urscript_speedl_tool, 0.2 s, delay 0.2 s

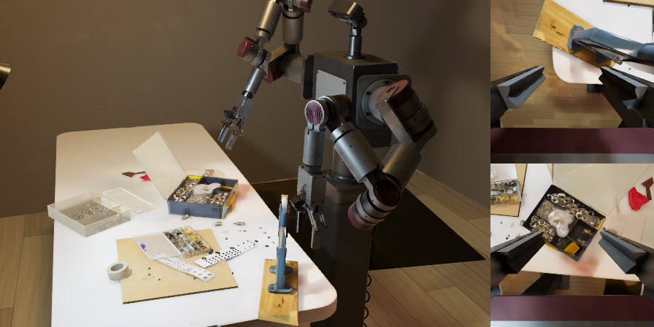R -81 667 2015, -43 88 -17, -36 1 93, 83. L 163 711 1353, -3 100 1, -33 -2 94, 82. Camera 870, 0 34 94, 100 0 0

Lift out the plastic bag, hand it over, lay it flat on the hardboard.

speedl(in_tool([-0.021, -0.026, 0.064, -0.26, 0.08, -0.88]), a=5) # right
rq_move(36) # right
speedl(in_tool([0.078, 0.004, -0.117, 0.03, 0.18, -0.01]), a=5) # left
rq_move(2) # left
